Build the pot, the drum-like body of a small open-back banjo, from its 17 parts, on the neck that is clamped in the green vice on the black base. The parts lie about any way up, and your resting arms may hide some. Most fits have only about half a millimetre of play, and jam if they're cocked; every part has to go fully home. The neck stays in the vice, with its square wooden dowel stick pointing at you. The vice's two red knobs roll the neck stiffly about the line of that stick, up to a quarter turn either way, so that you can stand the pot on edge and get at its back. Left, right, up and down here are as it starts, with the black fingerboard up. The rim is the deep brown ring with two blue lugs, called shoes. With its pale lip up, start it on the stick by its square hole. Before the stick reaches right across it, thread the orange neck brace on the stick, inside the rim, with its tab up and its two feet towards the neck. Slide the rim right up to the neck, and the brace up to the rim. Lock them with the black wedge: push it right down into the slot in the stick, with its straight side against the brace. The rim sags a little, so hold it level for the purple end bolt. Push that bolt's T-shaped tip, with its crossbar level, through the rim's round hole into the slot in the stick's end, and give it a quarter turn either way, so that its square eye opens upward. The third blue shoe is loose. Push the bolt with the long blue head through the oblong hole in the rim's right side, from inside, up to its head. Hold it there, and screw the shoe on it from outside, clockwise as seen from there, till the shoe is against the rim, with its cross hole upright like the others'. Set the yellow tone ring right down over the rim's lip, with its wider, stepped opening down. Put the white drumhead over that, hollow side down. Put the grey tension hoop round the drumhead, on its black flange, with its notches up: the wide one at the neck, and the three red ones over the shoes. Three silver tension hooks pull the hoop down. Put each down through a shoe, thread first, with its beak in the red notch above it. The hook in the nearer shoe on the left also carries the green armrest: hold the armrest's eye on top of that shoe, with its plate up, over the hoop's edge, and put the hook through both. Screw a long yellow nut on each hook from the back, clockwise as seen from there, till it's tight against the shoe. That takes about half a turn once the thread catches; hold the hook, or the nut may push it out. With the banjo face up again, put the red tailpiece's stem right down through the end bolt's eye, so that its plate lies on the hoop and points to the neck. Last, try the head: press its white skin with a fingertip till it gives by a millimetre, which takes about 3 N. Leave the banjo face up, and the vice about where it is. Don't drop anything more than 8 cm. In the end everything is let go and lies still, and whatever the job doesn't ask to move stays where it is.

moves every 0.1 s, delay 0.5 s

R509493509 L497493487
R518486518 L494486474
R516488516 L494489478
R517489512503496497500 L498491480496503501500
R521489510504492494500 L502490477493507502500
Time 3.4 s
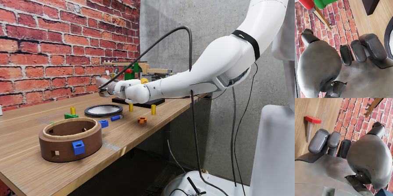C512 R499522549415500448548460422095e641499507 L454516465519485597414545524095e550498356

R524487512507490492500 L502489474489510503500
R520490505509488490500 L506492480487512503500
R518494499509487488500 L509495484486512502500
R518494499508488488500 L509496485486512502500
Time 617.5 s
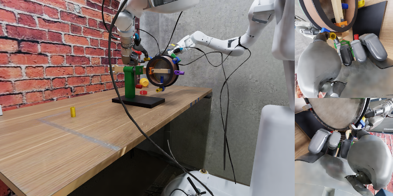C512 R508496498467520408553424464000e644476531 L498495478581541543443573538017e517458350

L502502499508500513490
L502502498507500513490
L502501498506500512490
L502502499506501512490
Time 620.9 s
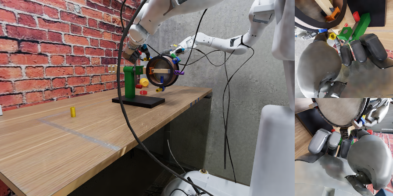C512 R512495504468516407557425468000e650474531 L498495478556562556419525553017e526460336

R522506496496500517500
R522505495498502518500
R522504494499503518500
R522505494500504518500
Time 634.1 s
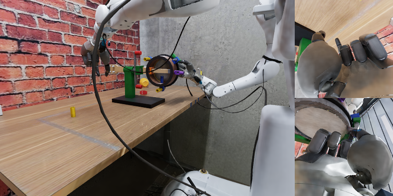C512 R541496479453477415585516450000e661507479 L446515446506600505410503544036e523462342

L474512488489490505500
L482510492492493503500
L485511492492495503500
L481513488491494505500
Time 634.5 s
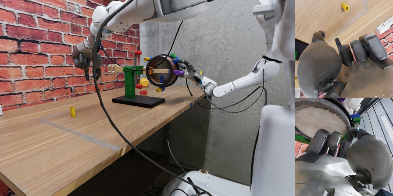C512 R541496479453477415585516450000e661507479 L436519441501599490406505535036e519463349

L482515489492493504500
L490510494495496502500
L494508496497498501500
L496509495
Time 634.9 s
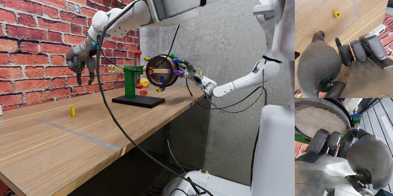C512 R541496479453477415585516450000e661507479 L428523437498598478403504524036e517464356

L497511495499500501500
L497510495
L499510496499499501500
L499509497
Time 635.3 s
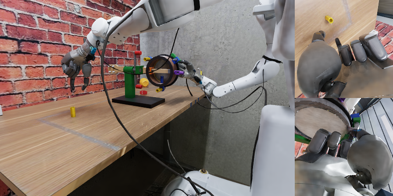C512 R541496479453477415585516450000e661507479 L422528433496595468401502517036e516465362

L500509498499500500500
L499508496
L499507497498500501500
L499504499
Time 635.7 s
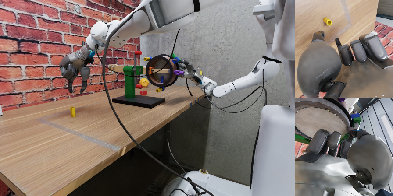C512 R541496479453477415585516450000e661507479 L421531432495595468401500516036e516466362

L501503501
hold
hold
hold
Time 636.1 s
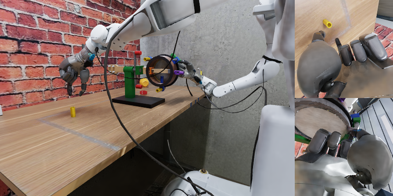C512 R541496479453477415585516450000e661507479 L420534430495594466401500515036e516466363

L499510497500494500500
L498519494500488500500
L501524493500487499500
L501522494500489499500
L500514495500493500500
L500511496500494500500
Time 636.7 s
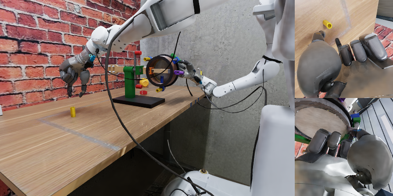C512 R541496479453477415585516450000e661507479 L420536430495594466401499512036e517468365

L499510496500494500500
L499510497500495500500
L499506498500496500500
L499505498500496500500
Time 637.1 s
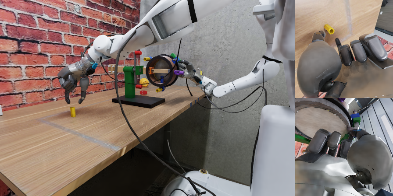C512 R541496479453477415585516450000e661507479 L420543428501594466400500497036e518471371

L499506498500496500500
L498506498500496500500
L498504499500497500500
hold
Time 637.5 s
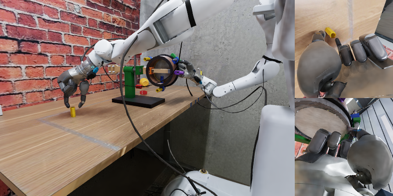C512 R541496479453477415585516450000e661507479 L420547427503594466400500490036e518472374

L498498501
L498497501
L499498501
L499498501
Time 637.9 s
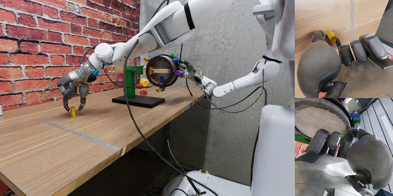C512 R541496479453477415585516450000e661507479 L420550426506594466401500485036e519473377

L499498501
hold
hold
L498497501500500501500
L497496501
L498497501
L499498501
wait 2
L500500500499500501463
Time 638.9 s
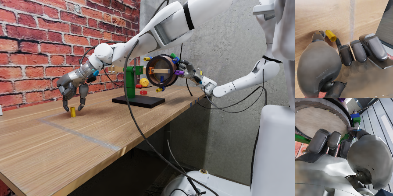C512 R541496479453477415585516450000e661507479 L419550426506594466401500484036e519473378

L500500500499500501463
L500500501500500500487
L500500501500500500488
L500500501500500500488
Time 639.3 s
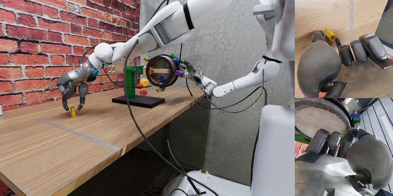C512 R541496479453477415585516450000e661507479 L419549426505594466401500484036e519473379

hold
hold
hold
hold
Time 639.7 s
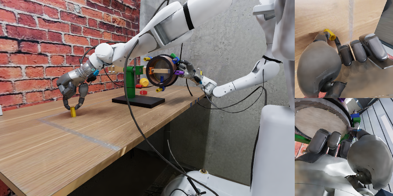C512 R541496479453477415585516450000e661507479 L419549426504594466401499484015e519473379

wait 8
L500480500
L500461500
L504454503506499498490
L512459506512498494490
L520472506515498491490
L523481505516499491490
L527487505517500490490
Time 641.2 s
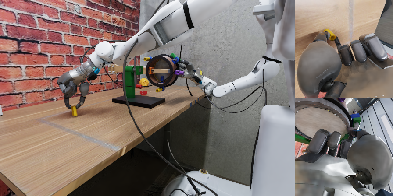C512 R541496479453477415585516450000e661507479 L420546426506594465401500484015e518472377

L529488504517500490490
L531487504516502491490
L533488505516503491490
L519493502510502495490
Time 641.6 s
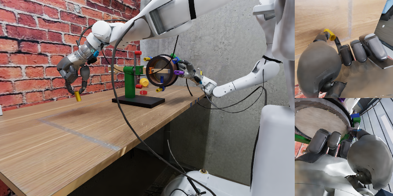C512 R541496479453477415585516450000e661507479 L425531429515597481402512483015e517468367

L519492501509502496490
L529490504512503495490
L524492502510502496490
L524493500510503496490
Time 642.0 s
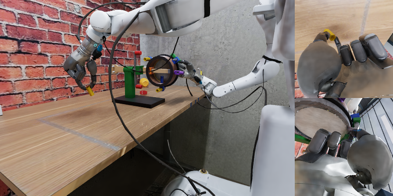C512 R541496479453477415585516450000e661507479 L440526432531595506405531491015e521469354

L530490502512504496490
L527491501510503497490
L528492501510503496490
L532490502512503496490
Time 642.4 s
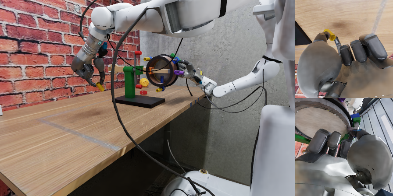C512 R541496479453477415585516450000e661507479 L447523434536592517407537497015e525471347

L531491501511503497490
L532491500510502497490
L534489501511502496490
L536489502512503496490
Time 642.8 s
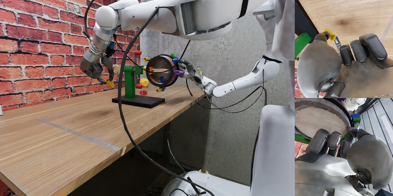C512 R541496479453477415585516450000e661507479 L458519435542586529410542508015e531473339

L535489501512502496490
L535489501511501496490
L535489501511501496490
L523493500507501497490
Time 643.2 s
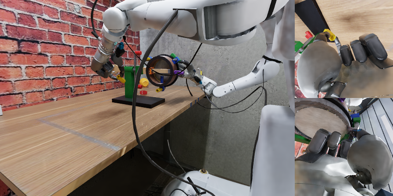C512 R541496479453477415585516450000e661507479 L471515437548578540412544518015e540477332

L523493500507500496490
L529489501509499496490
L537489502511500495490
L524493500507500496490
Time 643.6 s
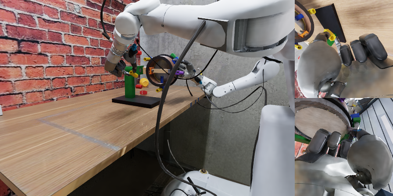C512 R541496479453477415585516450000e661507479 L485510438553568551416545528015e551482328

L523493500506499495490
L529489501508498494490
L537489502509499493490
L524494500506499495490
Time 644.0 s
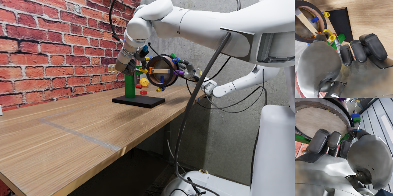C512 R541496479453477415585516450000e661507479 L496506439557558558418546534015e561486326

L523493503505499495490
L525491505506498494490
L528491506506499494490
L522494504504499495490
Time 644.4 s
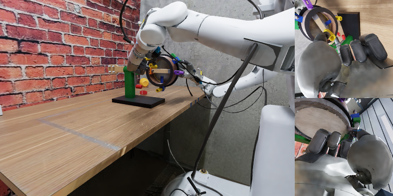C512 R541496479453477415585516450000e661507479 L507502440560546565421548539015e572490325

L515496502503499496490
L511498505
L509500507
L509499508
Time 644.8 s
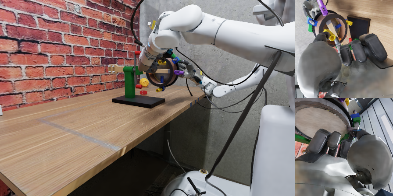C512 R541496479453477415585516450000e661507479 L517499442562536570425551542015e581492325

L507500507
L506500506501500499490
L506499506
L506499506
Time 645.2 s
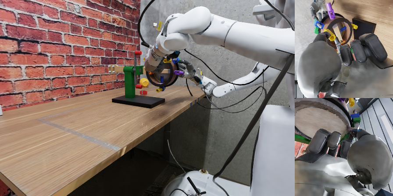C512 R541496479453477415585516450000e661507479 L522497444563530572426552543015e586492325

L506499505
L503499503
hold
hold
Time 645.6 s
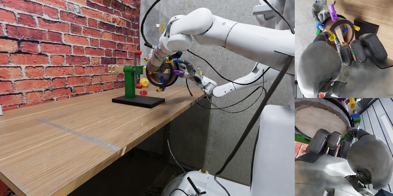C512 R541496479453477415585516450000e661507479 L524497446563529572427553543015e586493326

hold
L502498503499498499490
L503497505499497499490
L504496505500498499490
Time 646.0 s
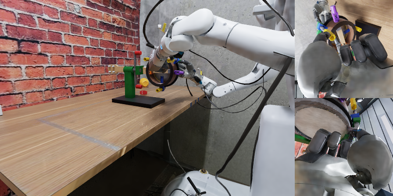C512 R541496479453477415585516450000e661507479 L526497448563529572427553543015e587493326

L502498502
hold
hold
hold
L501499502
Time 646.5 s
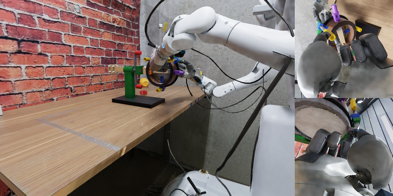C512 R541496479453477415585516450000e661507479 L526496449562529573426554541015e587494327

L502499503
L503499504
L503499504
L503500504497500497490
L502500504495500494490
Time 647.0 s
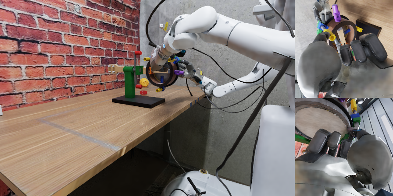C512 R541496479453477415585516450000e661507479 L527496450561529574426554540015e587494327

L502498504495501493490
L502497504496501492490
L502497504496501492490
L500500500500500500490
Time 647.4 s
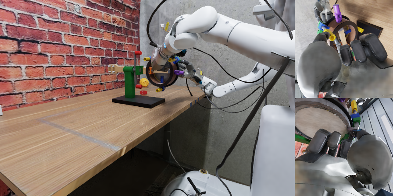C512 R541496479453477415585516450000e661507479 L528496451561528574427556540015e586494328

L500500500500500500490
L502502498
hold
hold
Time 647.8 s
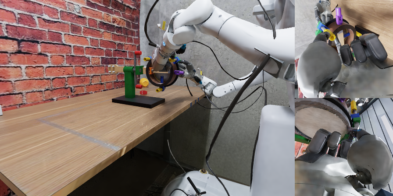C512 R541496479453477415585515450000e661507479 L528496452564526572434566535015e580495330

hold
hold
hold
hold
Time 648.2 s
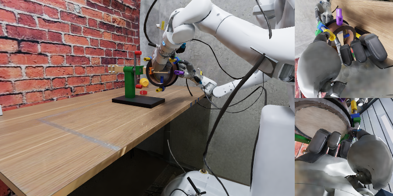C512 R541496479453477415585515449000e661507479 L528496452565526572435568535015e579496330

L499499499503500506490
L499497497506501513490
L500501496504501509490
L500505497
L499503500
L501502501
L502501502498500496490
L502501503495500493490
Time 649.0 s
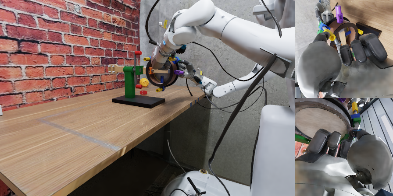C512 R541496479453477415585515450000e661507479 L528495451563529572429559539015e582495328

L502498504495500492490
L503497505495500492490
L502498504495500492490
L500500500500500500490
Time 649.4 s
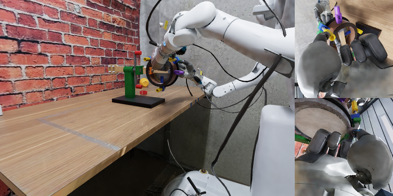C512 R541496479453477415585515450000e661507479 L528496451563529572430560538015e582494328

L500500500500500500490
L502503499
hold
hold
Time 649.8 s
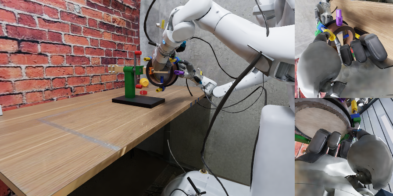C512 R541496479453477415585515450000e661507479 L528496452565527571436570532015e576496331

hold
hold
hold
L499499499505501505490
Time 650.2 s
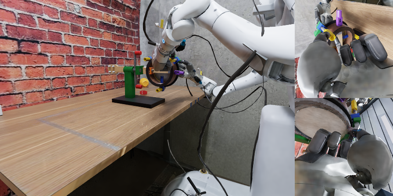C512 R541496479453477415585515450000e661507479 L528496451565527571437571531015e575496332

L498498498509502511490
L500502496506501507490
L501504496
L500502500
L501501502
L501501503497499497490
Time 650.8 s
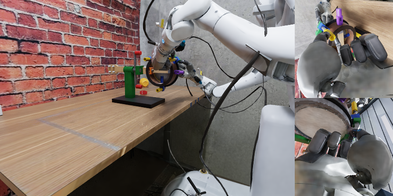C512 R541496479453477415585515450000e661507479 L528495452565527571434566536015e576495331

L502500503496500493490
L500500500500500500490
L500500500500500500490
L502503499
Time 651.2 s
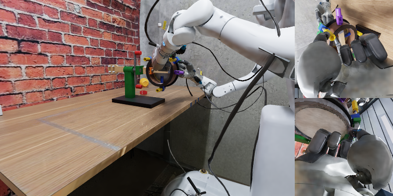C512 R541496479453477414585515450000e661507479 L528496451564528571431562538015e581495329

L499500499
hold
hold
hold
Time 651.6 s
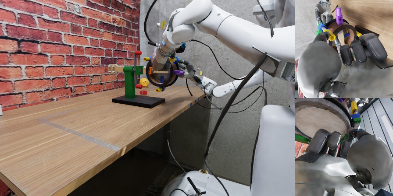C512 R541496479453477415585515450000e661507479 L528496452565527571433565536015e579495330

hold
L499499499503500506490
L498497498506500513490
L498500497504500508490
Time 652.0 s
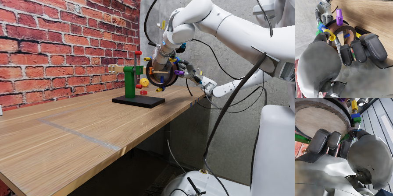C512 R541496479453477415585515450000e661507479 L528496452565527571434566535015e579495330

L500503497
L500502500
L501501501
L501500502498499497490
L501500503496500494490
L501499504495500493490
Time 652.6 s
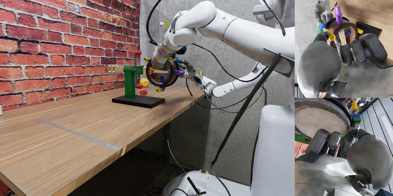C512 R541496479453477414585515450000e661507479 L528496451563530572428557539015e583494327

L500500500500500500490
L500500500500500500490
L501503499
hold
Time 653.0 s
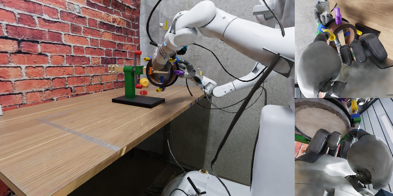C512 R541496479453477414585515450000e661507479 L528496451563529572430561537015e583494328

hold
hold
L498500499504499506490
L497499498507499512490
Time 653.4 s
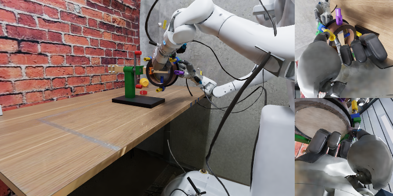C512 R541496479453477415585515450000e661507479 L528496452564529571432564536015e580495329

L499502496505500507490
L500503496
L500502499
L502500502
L502501503498500497490
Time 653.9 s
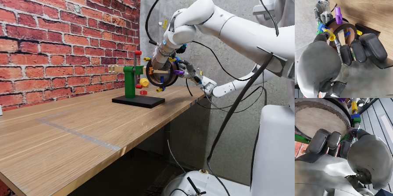C512 R541496479454477414585515450000e661507479 L528496452562531572427556539015e582494328

L503501503496500494490
L503499503495500492490
L500500500500500500490
L500500500500500500490
